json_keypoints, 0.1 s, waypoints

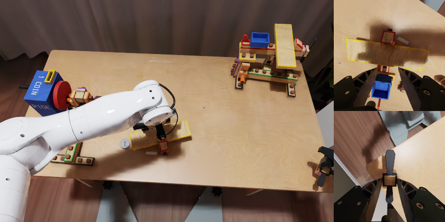R 322 -571 67, 2 0 -100, 51 86 1, 30. L 437 17 88, 18 1 -98, -44 90 -7, 48. Camera 105 -46 829, 47 3 -88, 7 -100 0
{"right": {"points": [319.2, -571.4, 186.7, 309.1, -592.6, 66.4, 334.7, -549.4, 67.1]}, "left": {"points": [414.9, 15.1, 205.5, 422.1, 47.3, 85.2, 452.1, -13.7, 89.9]}}

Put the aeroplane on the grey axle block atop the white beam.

{"right": {"points": [319.5, -570.8, 187.2, 316.3, -580.7, 67.2, 326.6, -563.5, 67.2]}, "left": {"points": [422.5, 7.1, 205.0, 435.4, 45.8, 86.9, 460.5, -18.9, 88.9]}}
